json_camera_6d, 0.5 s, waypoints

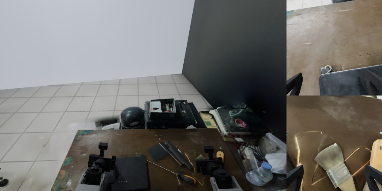R 347 364 790, 9 6 99, 99 -11 -8, 89. L -217 348 795, -5 5 100, 99 12 5, 89. Base. Head 0 36. Camera 822, 0 -81 -58
{"right": {"position": [0.347, 0.364, 0.790], "rotation": [-0.100, -0.993, 0.070, 0.991, -0.105, -0.084], "gripper": 0.089}, "left": {"position": [-0.217, 0.348, 0.795], "rotation": [0.121, -0.991, 0.056, 0.991, 0.124, 0.045], "gripper": 0.089}, "base": [0.000, 0.000, 0.000], "head": [0.000, 0.620]}

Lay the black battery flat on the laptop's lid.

{"right": {"position": [0.347, 0.364, 0.791], "rotation": [-0.100, -0.993, 0.069, 0.991, -0.105, -0.084], "gripper": 0.089}, "left": {"position": [-0.217, 0.348, 0.795], "rotation": [0.122, -0.991, 0.056, 0.991, 0.124, 0.044], "gripper": 0.089}, "base": [0.023, -0.010, 0.008], "head": [0.000, 0.620]}
